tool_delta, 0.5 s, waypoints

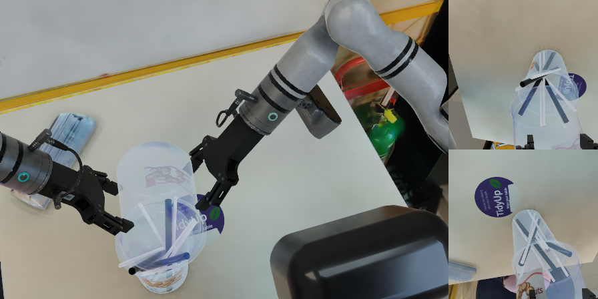R -38 683 367, -59 73 -34, 33 -16 -93, 64. L -154 674 327, 58 81 7, -35 17 92, 64. Camera 954, 0 85 53, 100 0 0

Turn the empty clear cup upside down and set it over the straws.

R495519512504486495500 L498478497494508505500
